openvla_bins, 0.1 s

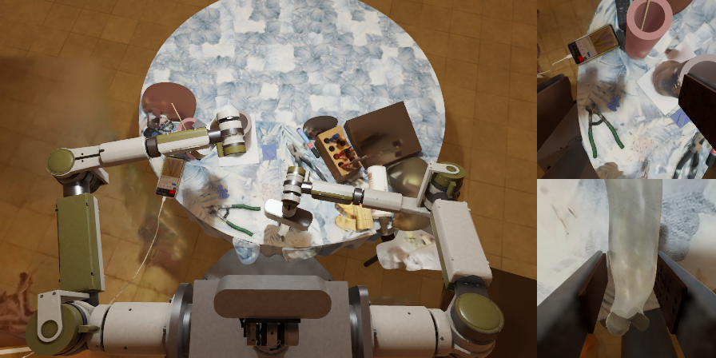R 59 154 1348, -1 33 94, 93 34 -11, 34. L -184 -109 1165, -31 11 94, 57 -77 28, 84. Camera 1358, 1 -33 -94

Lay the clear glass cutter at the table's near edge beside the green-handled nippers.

128 130 130 128 128 128 0 128 128 128 128 128 128 255
